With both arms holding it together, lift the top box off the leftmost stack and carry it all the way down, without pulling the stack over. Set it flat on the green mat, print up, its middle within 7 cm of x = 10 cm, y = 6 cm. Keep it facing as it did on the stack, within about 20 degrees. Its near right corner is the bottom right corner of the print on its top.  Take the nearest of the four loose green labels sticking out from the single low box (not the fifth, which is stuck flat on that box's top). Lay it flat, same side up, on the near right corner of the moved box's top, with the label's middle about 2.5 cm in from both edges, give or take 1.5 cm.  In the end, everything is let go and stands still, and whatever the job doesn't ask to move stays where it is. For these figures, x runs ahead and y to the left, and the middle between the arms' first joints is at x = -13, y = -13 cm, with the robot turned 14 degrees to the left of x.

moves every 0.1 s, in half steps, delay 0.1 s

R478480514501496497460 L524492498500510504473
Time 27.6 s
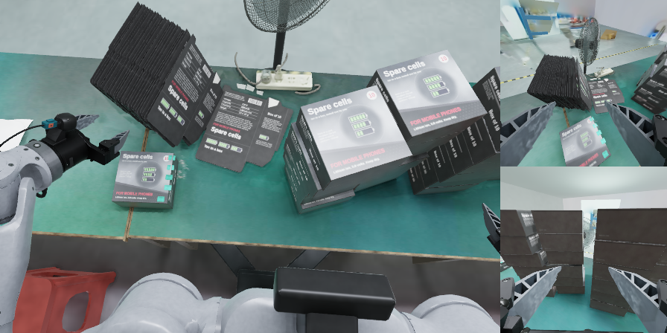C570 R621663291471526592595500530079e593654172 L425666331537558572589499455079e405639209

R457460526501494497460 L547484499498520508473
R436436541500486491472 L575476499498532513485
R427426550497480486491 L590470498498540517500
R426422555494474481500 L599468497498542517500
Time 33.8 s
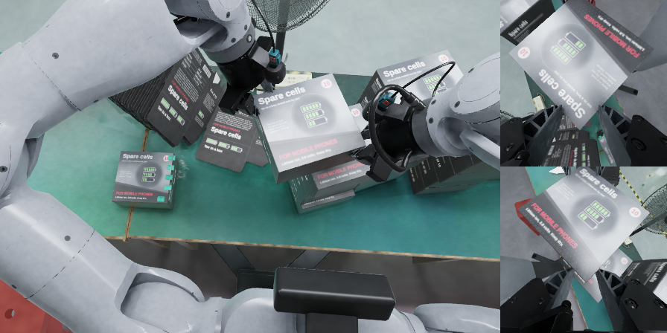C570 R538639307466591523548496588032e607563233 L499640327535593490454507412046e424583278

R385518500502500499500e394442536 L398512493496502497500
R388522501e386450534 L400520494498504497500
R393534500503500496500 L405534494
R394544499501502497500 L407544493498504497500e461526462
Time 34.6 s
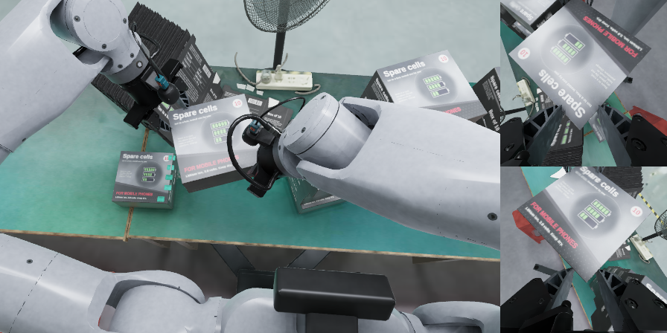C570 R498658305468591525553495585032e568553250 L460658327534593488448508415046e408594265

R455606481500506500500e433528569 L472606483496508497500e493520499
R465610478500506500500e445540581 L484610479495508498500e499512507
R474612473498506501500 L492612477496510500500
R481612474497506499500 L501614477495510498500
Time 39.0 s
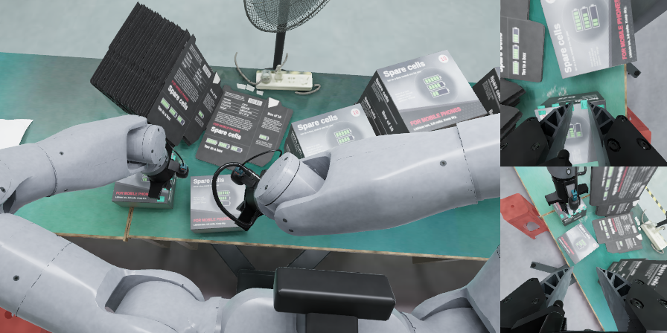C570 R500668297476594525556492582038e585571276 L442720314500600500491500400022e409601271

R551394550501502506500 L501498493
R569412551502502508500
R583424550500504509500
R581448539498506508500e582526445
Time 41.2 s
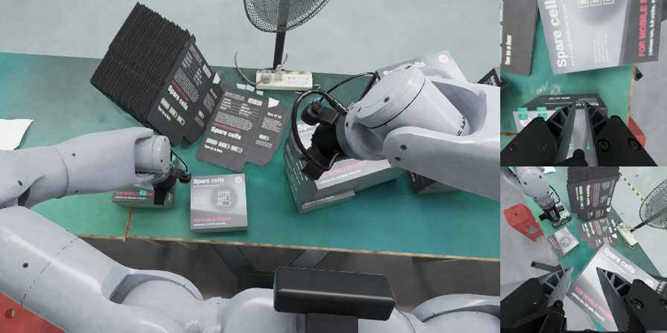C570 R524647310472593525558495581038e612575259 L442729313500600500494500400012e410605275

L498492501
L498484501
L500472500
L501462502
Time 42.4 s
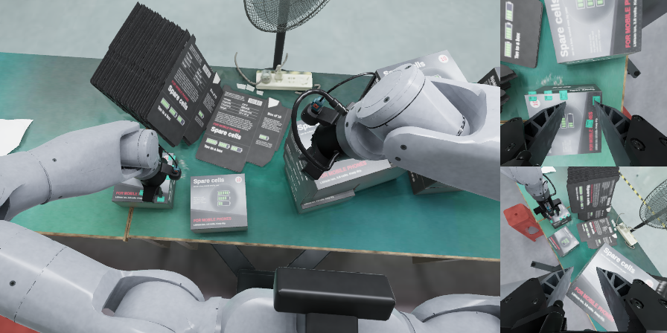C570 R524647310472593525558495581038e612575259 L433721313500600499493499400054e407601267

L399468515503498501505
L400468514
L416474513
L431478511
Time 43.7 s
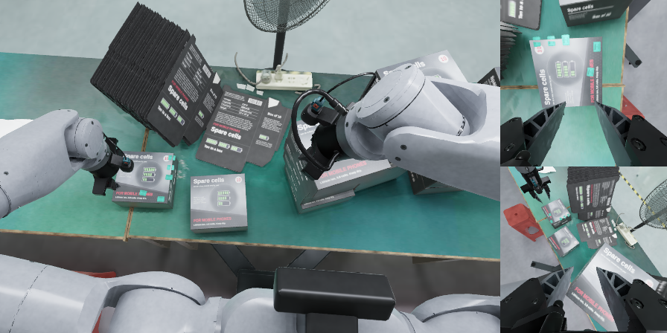C570 R524647310472593525558495581038e612575259 L414717315499600501488501401027e403601258

L565548464497516499495
L539544476499510498500
L516542487
L503532494
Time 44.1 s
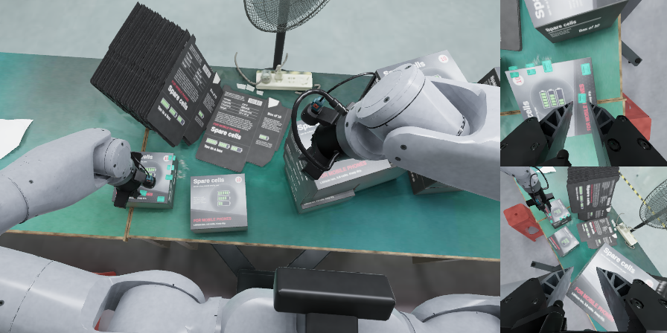C570 R524647310472593525558495581038e612575259 L423725310500600501481501402022e403604260

L500526496
L499514498
L498506497
hold
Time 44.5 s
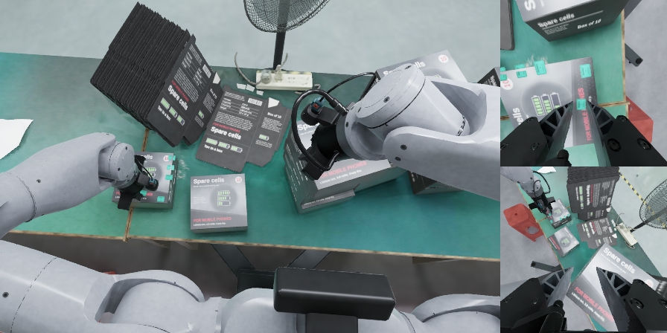C570 R524647310472593525558495581038e612575259 L423728310500600500481500402022e403606262

hold
L498502497
L498504497
L498504497498500501490
L498502497498500501490
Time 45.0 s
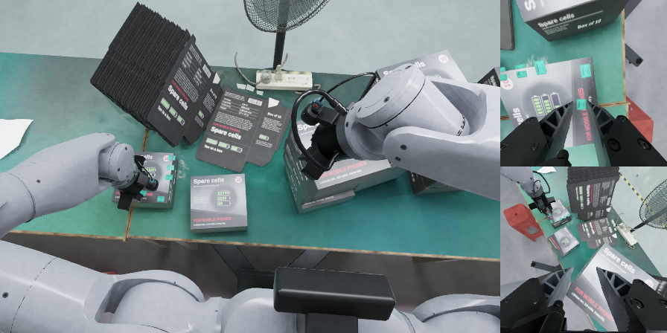C570 R524647310472593525558495581038e612575259 L423728310500600500481500402020e403606262

L498502497500500500492
L497504495
L499504494
L499504494
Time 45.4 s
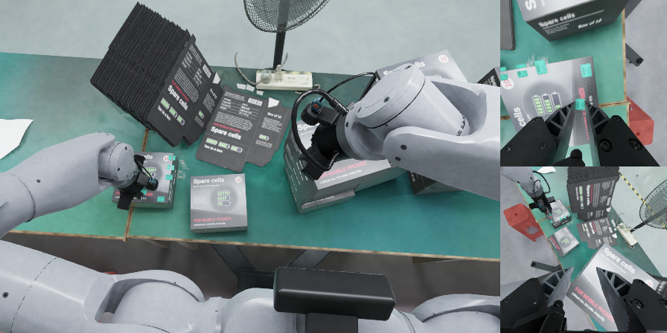C570 R524647310472593525558495581038e612575259 L423728311500600501481501402014e403606261

L499502494
L499494494
L499484494
L501470497
L503458505
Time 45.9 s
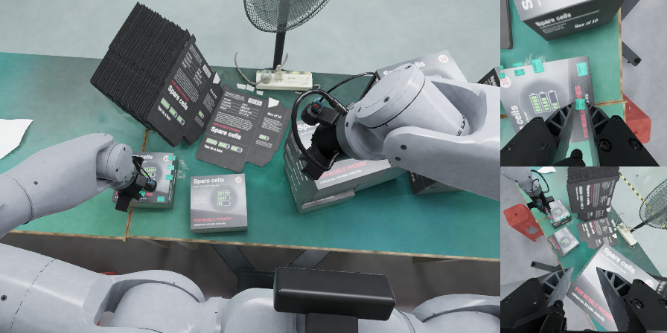C570 R524647310472593525558495581038e612575259 L422726309499600500481500402014e403605260

L503470505
L505488504
L504498500
L504498500
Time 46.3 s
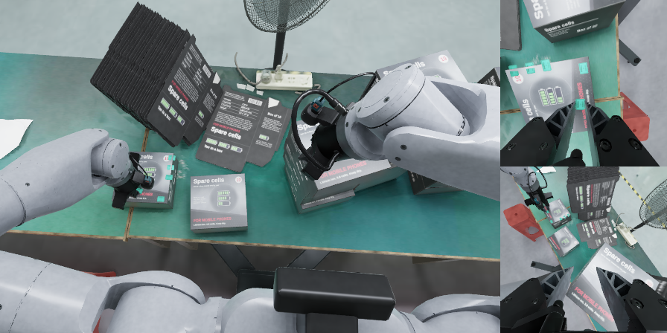C570 R524647310472593525558495581038e612575259 L422722310499600500481500402014e403603258

L504498500
L504498500
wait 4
L527498494500498500500
L552496487500494500500
L584494478499492498500
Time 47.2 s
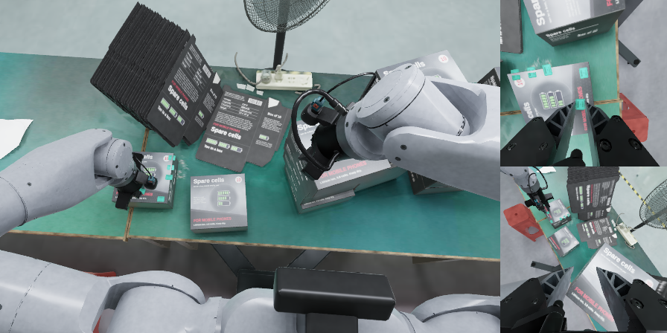C570 R524647310472593525558495581038e612575259 L427721308499600500484500401014e403603259

L602494473499490498500
L610494471499492498500
L609496466499492498500
L608498467500492500500
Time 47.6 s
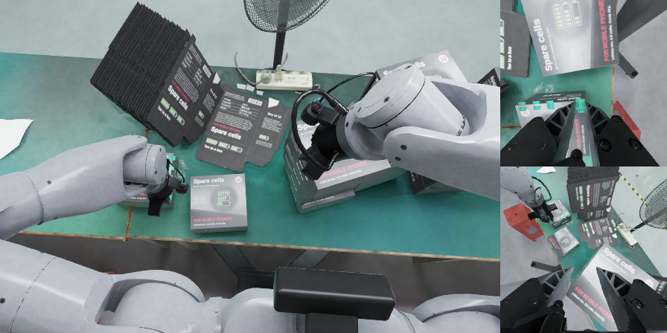C570 R524647310472593525558495581038e612575259 L448720303500600501493501400014e405605265

L608502467498494501500
L609506466497494499500
L609510465499492498500
L607510466499492498500
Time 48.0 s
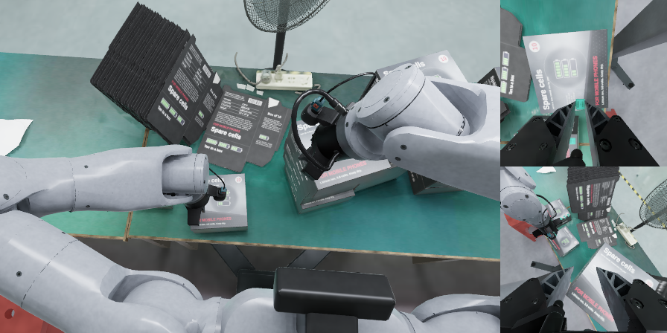C570 R524647310472593525558495581038e612575259 L470720298500600501501501400014e412609278

L609510466497494499500e562542578
L588518474499496498500e565530571
L564524480500498500500
L531530490
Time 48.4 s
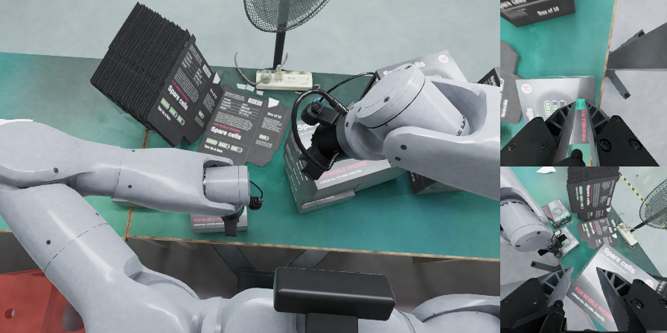C570 R524647310472593525558495581038e612575259 L488723292500600500506500400014e422615290

L510532497e533502525
L498526501e530482520
L494514506
L497506506
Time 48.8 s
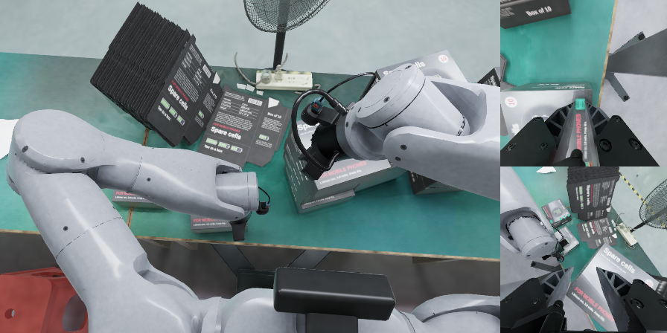C570 R524647310472593525558495581038e612575259 L489728291500600499506499400014e427616294

L497504504e507494505
L497502504e506494503
L497502504
hold
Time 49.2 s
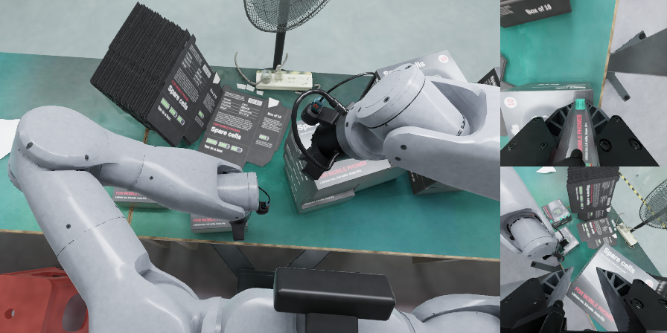C570 R524647310472593525558495581038e612575259 L489728292500600500506500400014e428615295

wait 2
L499500503501500502508
L498500501500500500508
L498500501500500500506
hold
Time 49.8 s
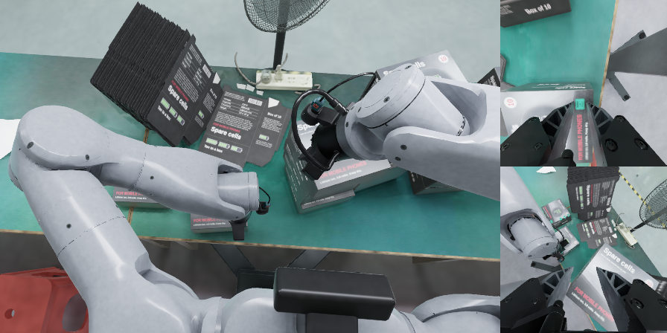C570 R524647310472593525558495581038e612575259 L489728292500600499506499400020e428615295

hold
hold
L497484502500500500523
L494468501500500500523
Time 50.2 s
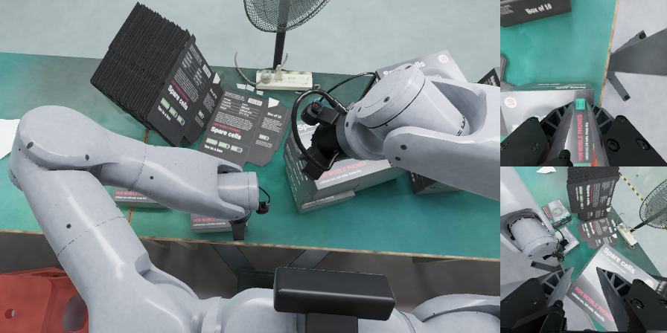C570 R524647310472593525558495581038e612575259 L489727292500600500506500400031e428613294

L487450498500500500513e491440484
L478442494e489424476
L469432499
L467426498
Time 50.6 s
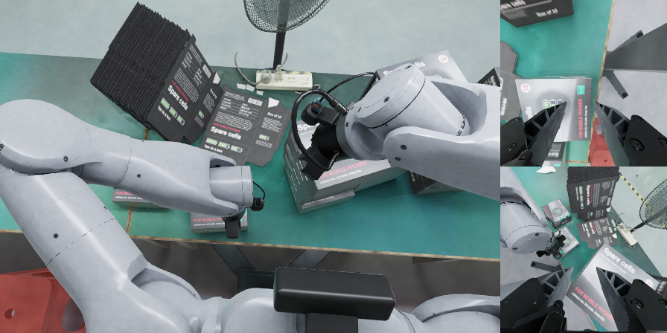C570 R524647310472593525558495581038e612575259 L484716292499600499506499400044e425604290

L481454499e482450464
L497484502e500472488
hold
L502498495
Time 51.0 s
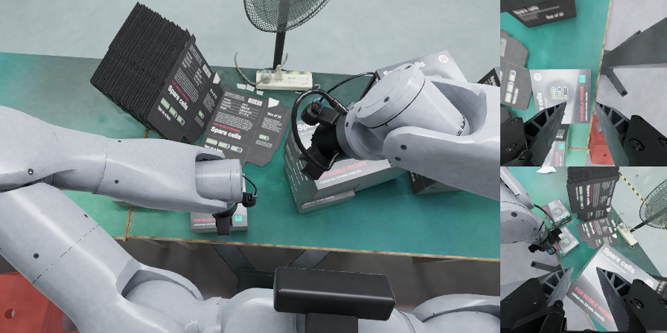C570 R524647310472593525558495581038e612575259 L481711292500600500507500400044e422597285

L502498495
L502500495
L503500496
hold
hold
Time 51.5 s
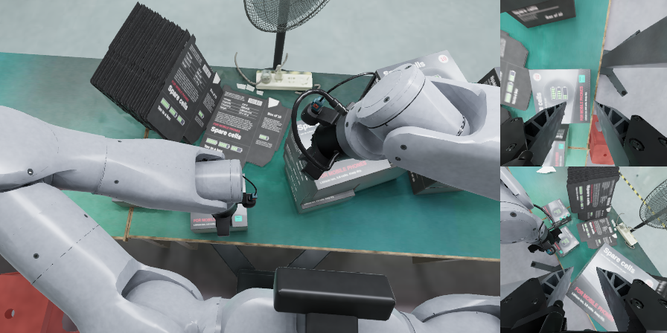C570 R524647310472593525558495581038e612575259 L481711292499600500506500400044e422597285

hold
hold
hold
hold
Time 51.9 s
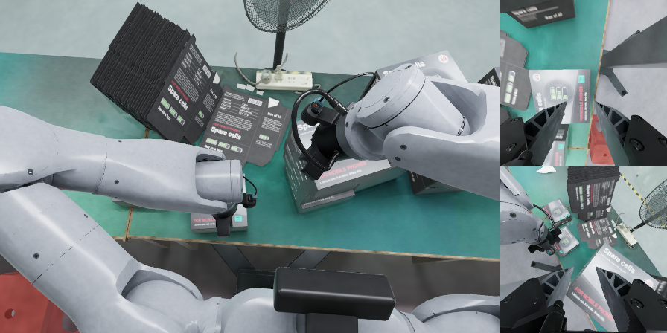C570 R524647310472593525558495581038e612575259 L481711292500600500506500400044e422597285

hold
hold
hold
hold
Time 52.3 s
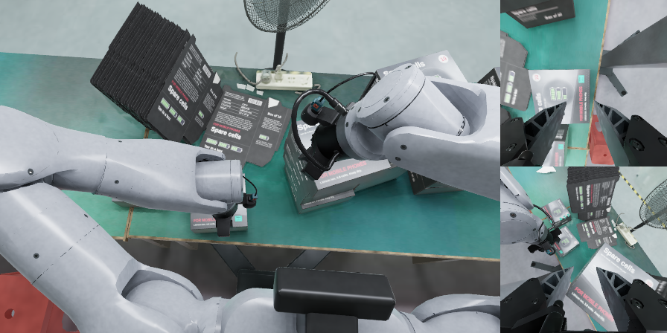C570 R524647310472593525558495581038e612575259 L481711292500600500506500400044e422597285

hold
hold
hold
hold
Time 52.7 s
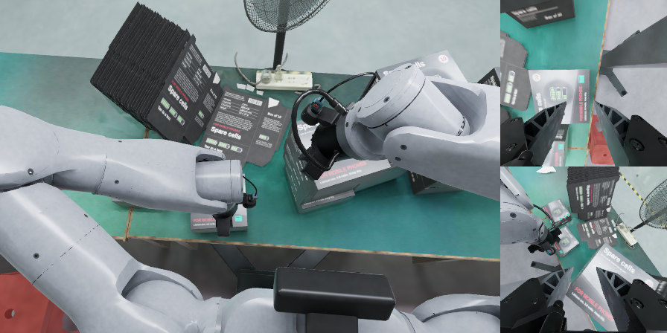C570 R524647310472593525558495581038e612575259 L481711292500600500506500400044e422597285

done
